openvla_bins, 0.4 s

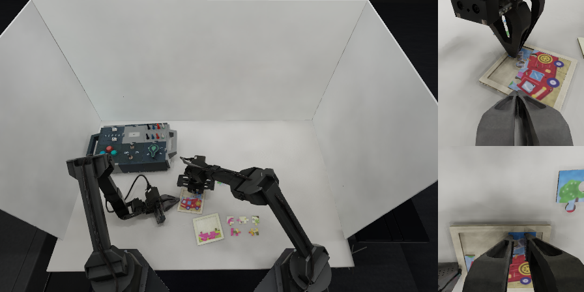R -94 200 1074, -2 57 82, 99 11 -5, 10. L -178 229 1056, 84 -10 53, 41 76 -51, 0. Camera 1018, 2 -56 -83

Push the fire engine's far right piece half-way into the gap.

124 123 121 128 128 128 33 128 128 128 128 127 128 0
